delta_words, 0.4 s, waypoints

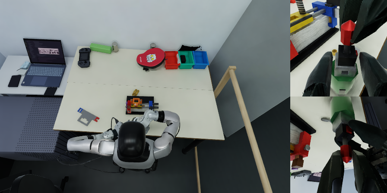R -64 998 342, -46 86 22, -47 -2 -88, 14. L -73 1037 342, 81 25 52, 54 0 -84, 33. Camera 1126, 2 88 48, 100 -2 0

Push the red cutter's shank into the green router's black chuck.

R down 6 tipaway 0 close 14 L right 0 tipaway 0 open 1
